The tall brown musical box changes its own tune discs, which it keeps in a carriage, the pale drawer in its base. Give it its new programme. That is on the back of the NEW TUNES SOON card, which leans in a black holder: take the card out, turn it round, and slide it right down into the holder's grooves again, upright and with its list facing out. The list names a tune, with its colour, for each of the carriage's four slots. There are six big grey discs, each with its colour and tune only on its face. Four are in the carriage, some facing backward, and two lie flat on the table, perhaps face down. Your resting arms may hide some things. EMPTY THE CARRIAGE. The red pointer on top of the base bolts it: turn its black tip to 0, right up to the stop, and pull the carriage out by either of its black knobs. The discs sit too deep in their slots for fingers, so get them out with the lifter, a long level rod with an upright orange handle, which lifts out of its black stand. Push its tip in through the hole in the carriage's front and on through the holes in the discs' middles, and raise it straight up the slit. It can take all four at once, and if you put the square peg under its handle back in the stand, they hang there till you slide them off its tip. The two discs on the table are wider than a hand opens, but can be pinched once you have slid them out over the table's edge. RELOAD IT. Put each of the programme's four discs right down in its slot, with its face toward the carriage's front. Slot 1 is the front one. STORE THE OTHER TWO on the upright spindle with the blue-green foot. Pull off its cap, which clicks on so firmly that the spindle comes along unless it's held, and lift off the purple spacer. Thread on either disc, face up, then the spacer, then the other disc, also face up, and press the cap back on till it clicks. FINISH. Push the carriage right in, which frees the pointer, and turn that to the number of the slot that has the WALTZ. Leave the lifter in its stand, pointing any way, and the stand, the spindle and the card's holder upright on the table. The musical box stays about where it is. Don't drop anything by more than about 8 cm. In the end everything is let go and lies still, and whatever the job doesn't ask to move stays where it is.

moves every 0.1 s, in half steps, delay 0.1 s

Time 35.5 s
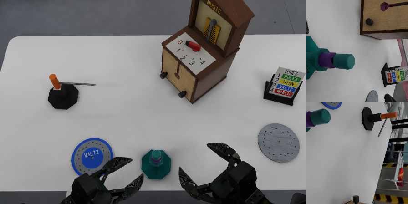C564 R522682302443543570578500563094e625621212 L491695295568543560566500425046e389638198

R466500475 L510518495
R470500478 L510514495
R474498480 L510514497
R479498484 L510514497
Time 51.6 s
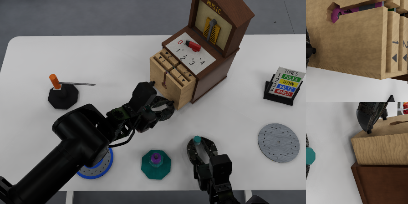C564 R534712321483545588598501519023e599650203 L514704347562558553564500424018e420652250

L472498474
L474498478
L478498482
L483498483
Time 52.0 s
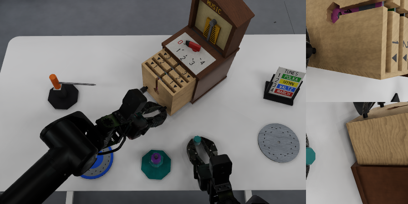C564 R534712321483545588598501519023e599650203 L508704343562558553565500424018e415652245

L485498487
L487498489
L489498489
L489498489
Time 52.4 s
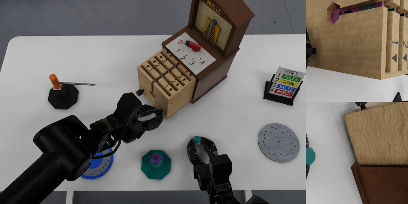C564 R534712321483545588598501519023e599650203 L505704340562558553565500424018e411651243

L489498491
L489498491
L489498489
L489498489
